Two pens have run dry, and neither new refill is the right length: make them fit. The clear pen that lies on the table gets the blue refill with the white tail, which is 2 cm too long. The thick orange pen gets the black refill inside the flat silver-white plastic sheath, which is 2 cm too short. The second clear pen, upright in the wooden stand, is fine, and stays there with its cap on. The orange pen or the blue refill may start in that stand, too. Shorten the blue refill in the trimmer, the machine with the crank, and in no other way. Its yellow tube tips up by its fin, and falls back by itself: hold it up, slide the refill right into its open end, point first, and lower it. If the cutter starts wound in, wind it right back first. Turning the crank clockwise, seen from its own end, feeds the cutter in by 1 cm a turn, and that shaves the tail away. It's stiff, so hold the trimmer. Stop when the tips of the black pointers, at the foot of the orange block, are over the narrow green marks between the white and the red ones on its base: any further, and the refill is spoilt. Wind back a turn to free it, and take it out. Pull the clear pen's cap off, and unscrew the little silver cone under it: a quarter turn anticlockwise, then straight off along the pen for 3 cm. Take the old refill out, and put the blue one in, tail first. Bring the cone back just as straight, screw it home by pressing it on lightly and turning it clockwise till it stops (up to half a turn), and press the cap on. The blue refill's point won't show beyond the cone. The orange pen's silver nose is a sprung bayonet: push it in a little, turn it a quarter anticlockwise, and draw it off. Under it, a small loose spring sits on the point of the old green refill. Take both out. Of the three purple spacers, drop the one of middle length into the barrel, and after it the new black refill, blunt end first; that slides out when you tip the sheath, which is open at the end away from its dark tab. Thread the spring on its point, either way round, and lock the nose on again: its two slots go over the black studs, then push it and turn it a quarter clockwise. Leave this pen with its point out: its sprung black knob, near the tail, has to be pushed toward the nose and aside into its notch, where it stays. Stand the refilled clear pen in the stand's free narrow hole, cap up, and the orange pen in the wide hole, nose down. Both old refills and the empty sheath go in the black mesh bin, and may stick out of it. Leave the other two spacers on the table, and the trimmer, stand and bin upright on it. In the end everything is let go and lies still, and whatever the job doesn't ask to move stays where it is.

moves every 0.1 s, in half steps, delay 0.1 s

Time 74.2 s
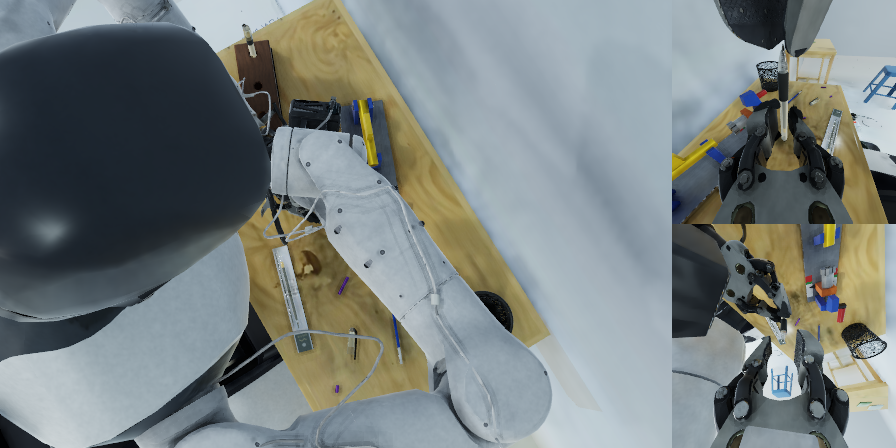C581 R494797303498600501600502494032e540722240 L496812302572500430430500428010e420747380

R500510500e503474507
R507500497
hold
hold
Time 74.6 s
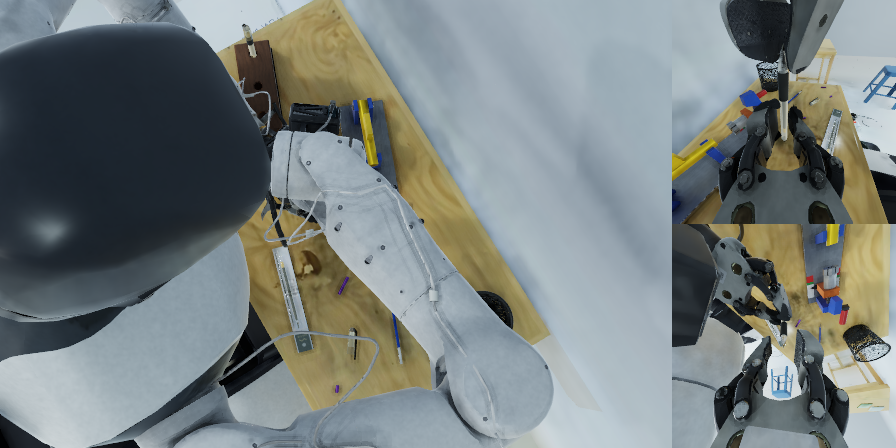C581 R494798303498600501600502494032e540720240 L496812302572500430430500428010e420747380

hold
R500500500500500500469
R500500500500500500469
R500500500500500500482
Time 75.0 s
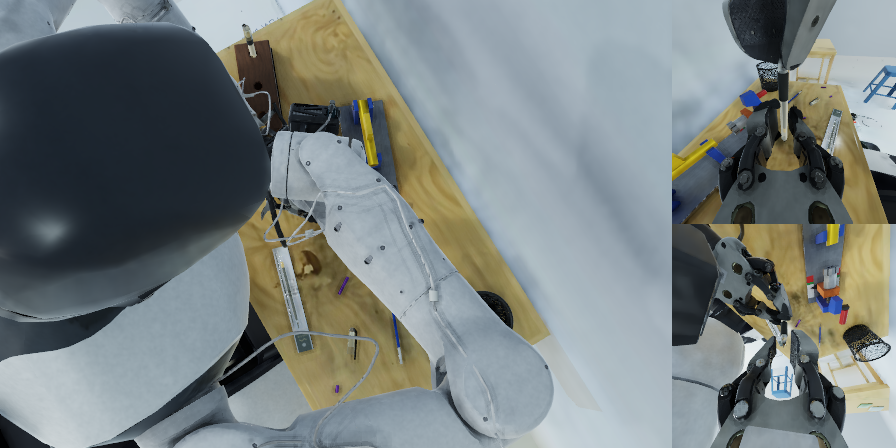C581 R494798303498600501600502494007e540719240 L496812302572500430430500428010e420747380

R500500500500500500494
R500500500500500500494
R500500500500500500494
R500500500501456498494
R500500500501412498494
R500498500502400497494
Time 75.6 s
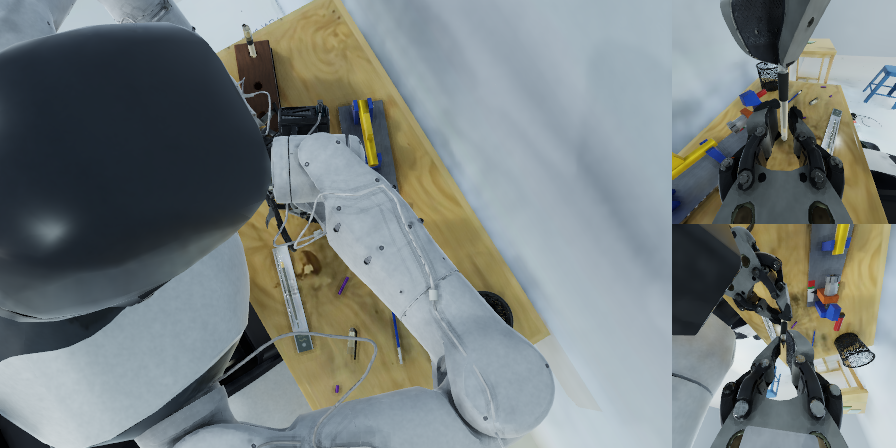C581 R494798303498600501596501527007e540716241 L496812302572500430430500428010e420747380

R500498500502400497494e498448518
R500500500499400497494e497444520
R502498501500400496494
R502498501501446498494
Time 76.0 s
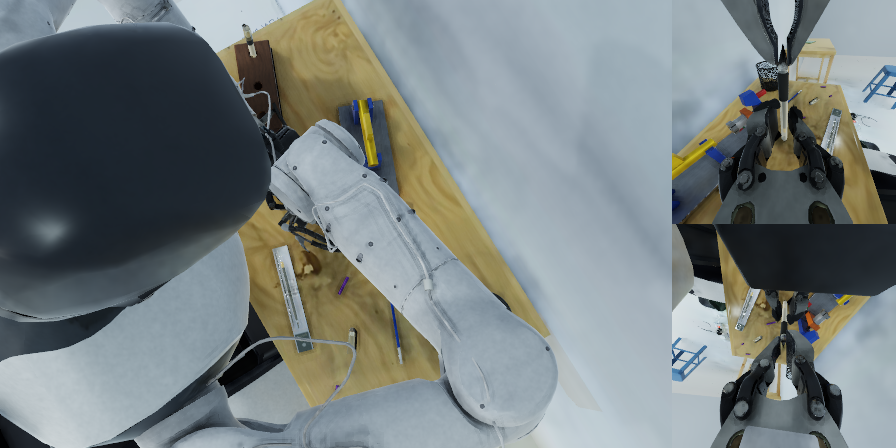C581 R494798303499600501551500586007e540709243 L496812302571500430430500429010e420747380

R500498500500488500494
R500500500498462499494
R500500500500428500494e497480508
R500500500501418498494e498486503
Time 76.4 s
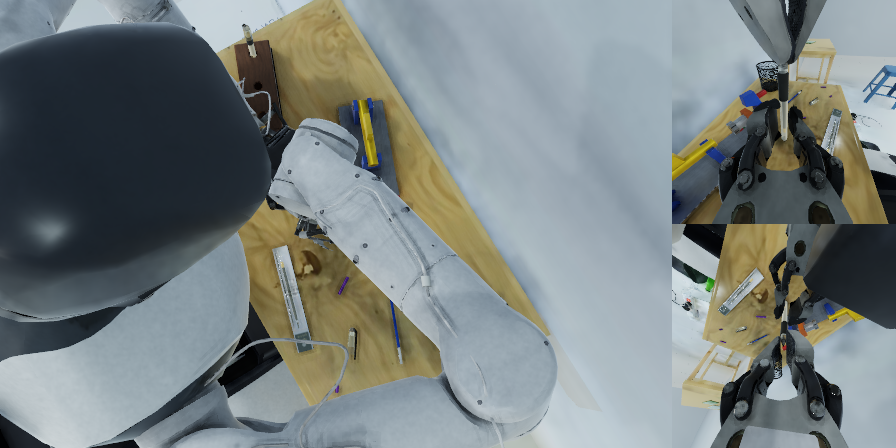C581 R494798303499600501521500598007e540707244 L496812303572501430430500428010e420747380

R498500499501418498494
R498500499501418498494
R498502499500420500494
R498494496498456499494e477410530
